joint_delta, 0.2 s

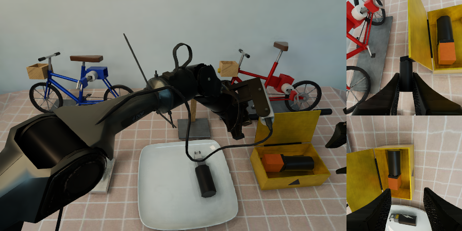R joints -6 72 -51 7 59 79, 259 -300 168, 28 8 -96, -96 -3 -28, 45. L joints -41 130 -114 -30 40 67, 402 -157 129, 27 -63 -73, -95 -7 -29, 16. Camera 15 16 541, 70 1 -72, 0 -100 -2

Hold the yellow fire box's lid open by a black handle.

R484448518501533486499 L500500500500500500484
